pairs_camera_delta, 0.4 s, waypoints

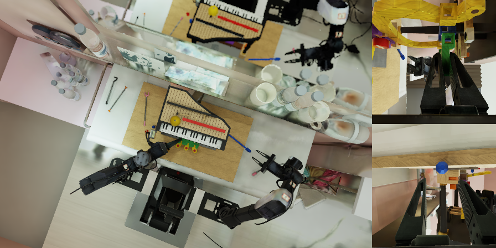R 362 161 1188, -67 -51 54, -62 78 -4, 35. L -33 74 1057, 88 -47 3, 0 -6 -100, 8. Camera 1296, 0 -6 -100

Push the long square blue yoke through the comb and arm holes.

R: position x=-30 y=-21 z=+21 rotation rx=-0.8 ry=+0.0 rz=+0.4 grip=-1 | L: position x=+0 y=+0 z=+0 grip=-8
